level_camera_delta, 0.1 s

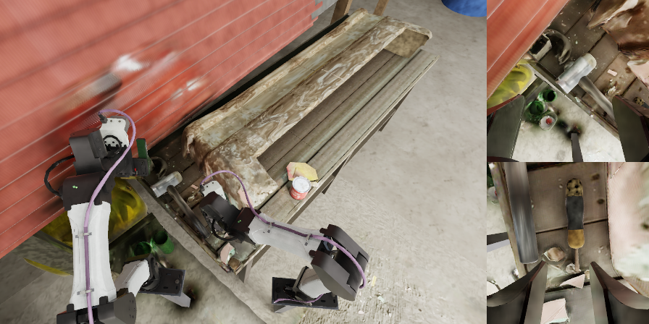R -65 863 333, -38 74 56, 82 -1 57, 41. L -303 654 423, 5 57 82, 100 -2 -5, 87. Camera 965, 2 84 54, 100 -3 0

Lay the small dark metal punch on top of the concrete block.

R491514515503497503499
